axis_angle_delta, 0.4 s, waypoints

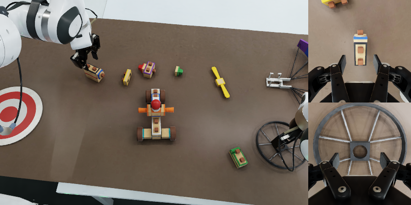R 338 -409 44, 0 0 -100, 48 -87 0, 76. L 577 326 97, -1 0 -100, -92 39 1, 60. Camera -7 8 859, 49 6 -87, 10 -99 -1

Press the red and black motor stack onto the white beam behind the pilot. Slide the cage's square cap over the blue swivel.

right gripper: 7.7
left position: -0.2 0.4 0.0; rotation: 0.36 -0.91 0.20 0.8; gripper: 6.0
